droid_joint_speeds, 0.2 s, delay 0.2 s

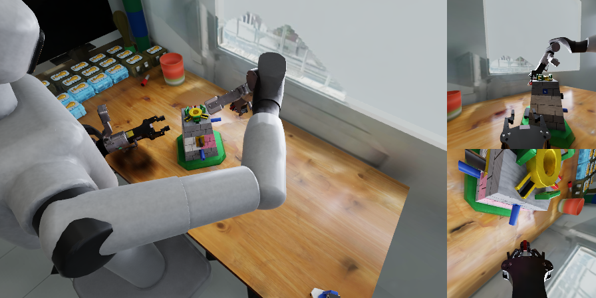R joints 74 24 -72 -62 -15 -38 60, 558 -19 153, 15 54 -83, 25 79 56, 9. L joints -13 61 85 -113 -17 -39 57, 345 142 107, 93 -35 9, -35 -94 0, 51. Camera 49 -447 735, 45 43 -78, 69 -73 0

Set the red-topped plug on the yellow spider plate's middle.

[0.08, 0.05, 0.12, -0.16, 0.60, 0.66, 0.48, 1.00, 0.00, 0.00, 0.00, 0.00, 0.00, 0.00, 0.00, 0.26]
